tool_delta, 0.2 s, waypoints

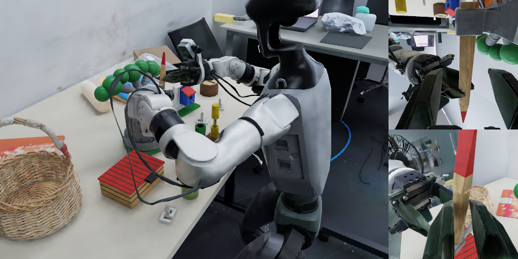R -74 347 761, -80 -9 -60, -60 25 76, 14. L -82 375 730, 12 33 94, -99 -2 13, 44. Camera 609, 0 55 84, 100 -1 0

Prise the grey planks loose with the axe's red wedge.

R500500500500500500486 L507500514499503500500
